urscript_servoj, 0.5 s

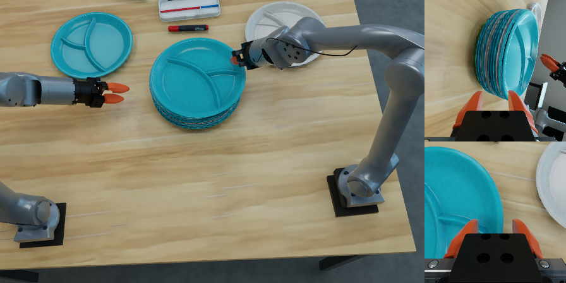R joints 40 101 -59 13 -8 23, 365 -151 138, 52 25 -81, 28 -95 -12, 42. L joints -11 94 -38 1 -46 -42, 282 173 147, 22 -78 -59, 17 -56 81, 33. Camera -260 -26 999, 41 -2 -91, -10 -99 -2
servoj([0.6902, 1.7662, -1.0263, 0.2199, -0.1413, 0.3982]) # right
rq_move(136) # right
servoj([-0.1868, 1.6396, -0.6574, 0.0127, -0.7969, -0.7319]) # left
rq_move(161) # left

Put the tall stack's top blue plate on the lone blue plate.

servoj([0.7046, 1.7940, -0.9924, 0.1623, -0.1509, 0.4122]) # right
rq_move(134) # right
servoj([-0.1844, 1.6382, -0.6574, 0.0134, -0.7984, -0.7300]) # left
rq_move(162) # left
